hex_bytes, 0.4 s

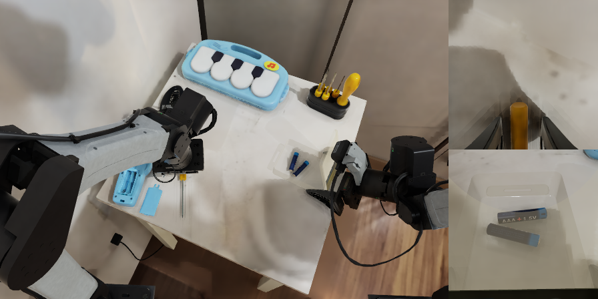R 202 692 266, -76 52 40, 47 1 88, 97. L -104 695 294, -2 98 21, 100 1 5, 29. Camera 709, -1 90 43, 100 2 0

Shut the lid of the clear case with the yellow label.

8008008007FF8027EA0007EC7F37EE8137F17F8B3B
